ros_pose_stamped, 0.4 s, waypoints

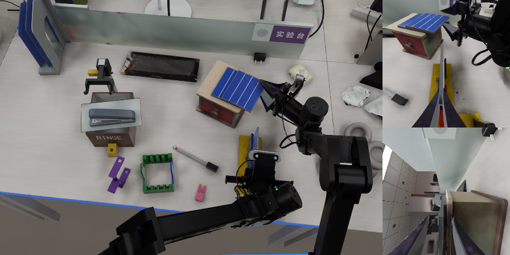R 555 -217 118, 72 69 0, -1 1 -100, 39. L 306 -181 106, 86 -10 -50, -12 -99 0, 6. Camera 1 0 953, 44 0 -90, -1 -100 -1
right_pose: {position: {x: 0.5550, y: -0.2172, z: 0.1183}, orientation: {x: -0.649, y: 0.281, z: -0.271, w: 0.653}}
right_gripper: {position: 0.0395}
left_pose: {position: {x: 0.3057, y: -0.1808, z: 0.1059}, orientation: {x: 0.864, y: -0.053, z: 0.501, w: 0.029}}
left_gripper: {position: 0.0056}

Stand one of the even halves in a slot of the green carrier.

right_pose: {position: {x: 0.5550, y: -0.2171, z: 0.1182}, orientation: {x: -0.649, y: 0.281, z: -0.271, w: 0.653}}
right_gripper: {position: 0.0402}
left_pose: {position: {x: 0.3061, y: -0.1800, z: 0.1555}, orientation: {x: 0.865, y: -0.057, z: 0.497, w: 0.031}}
left_gripper: {position: 0.0000}
